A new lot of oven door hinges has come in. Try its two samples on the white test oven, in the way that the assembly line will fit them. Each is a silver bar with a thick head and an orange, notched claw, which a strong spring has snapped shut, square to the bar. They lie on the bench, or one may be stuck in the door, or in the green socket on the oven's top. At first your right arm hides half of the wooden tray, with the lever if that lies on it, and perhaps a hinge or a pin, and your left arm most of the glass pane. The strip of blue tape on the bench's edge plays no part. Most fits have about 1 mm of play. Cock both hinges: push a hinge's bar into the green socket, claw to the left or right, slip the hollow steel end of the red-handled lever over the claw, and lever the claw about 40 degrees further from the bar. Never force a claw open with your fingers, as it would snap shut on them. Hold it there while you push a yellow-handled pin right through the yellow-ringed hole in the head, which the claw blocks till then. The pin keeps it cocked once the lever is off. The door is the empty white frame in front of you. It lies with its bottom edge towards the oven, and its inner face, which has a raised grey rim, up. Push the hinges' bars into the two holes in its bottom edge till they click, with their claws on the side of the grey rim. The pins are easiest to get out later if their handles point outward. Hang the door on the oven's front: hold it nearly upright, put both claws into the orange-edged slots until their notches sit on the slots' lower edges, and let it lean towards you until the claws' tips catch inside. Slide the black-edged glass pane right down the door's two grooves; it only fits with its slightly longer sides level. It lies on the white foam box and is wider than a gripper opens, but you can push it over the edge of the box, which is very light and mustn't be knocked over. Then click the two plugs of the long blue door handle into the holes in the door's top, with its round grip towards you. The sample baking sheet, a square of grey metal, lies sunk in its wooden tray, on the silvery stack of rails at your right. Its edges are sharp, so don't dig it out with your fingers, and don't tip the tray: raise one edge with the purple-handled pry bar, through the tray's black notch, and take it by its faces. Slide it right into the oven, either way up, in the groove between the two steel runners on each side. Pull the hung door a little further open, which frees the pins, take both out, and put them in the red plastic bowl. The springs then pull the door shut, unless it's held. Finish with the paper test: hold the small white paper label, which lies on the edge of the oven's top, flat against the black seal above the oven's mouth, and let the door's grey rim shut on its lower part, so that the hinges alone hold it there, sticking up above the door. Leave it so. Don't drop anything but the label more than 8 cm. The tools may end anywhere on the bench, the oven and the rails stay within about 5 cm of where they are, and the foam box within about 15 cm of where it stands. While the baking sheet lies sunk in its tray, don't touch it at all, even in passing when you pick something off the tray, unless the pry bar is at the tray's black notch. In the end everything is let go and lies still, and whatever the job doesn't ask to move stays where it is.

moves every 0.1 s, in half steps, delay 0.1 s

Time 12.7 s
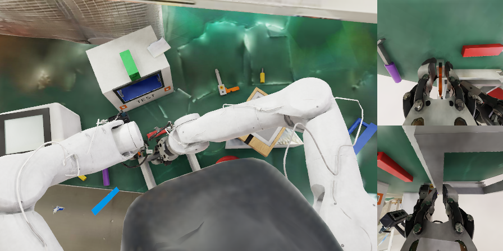C578 R470754268450585483536503407013e571663289 L454759276499600502593500537019e418634242

R501498469494494500490 L479496523509498505490
R501498469494494500490 L479496521509498505490
R501498469494494500490 L479496521507498504490
R501498469494494500490 L479498521507498504490
R501498469494494500490 L479498521505498504490
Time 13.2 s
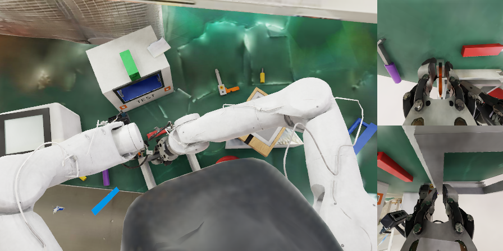C578 R470754268450585483536503407013e571663289 L454759276499600503593499537019e417634242

R501498469494494500490 L479496521505498504490
R501498469494494500490 L479496521507498504490
R501498469494494500490 L479496521507498504490
R501498469494494500490 L479496521507498504490
R501498469494494500490 L479498521507498504490
R501498469494494500490 L479498521507498504490
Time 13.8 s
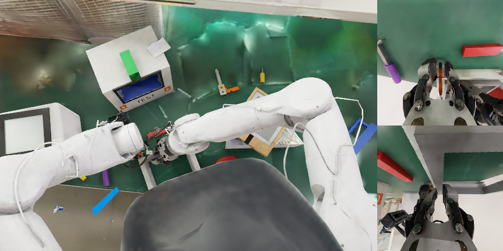C578 R470754268450585483536503407013e571663289 L454759276500600504593499537019e417634242

R501498469494494500490 L479496521505498506490e503494503
R501498469494494500490 L479496521505498506490e503494503
R501498469494494500490 L479496521507498504490
R501498469494494500490 L479496521507498504490
R501498469494494500490 L479496521507498504490
R501498469494494500490 L479496521505498504490
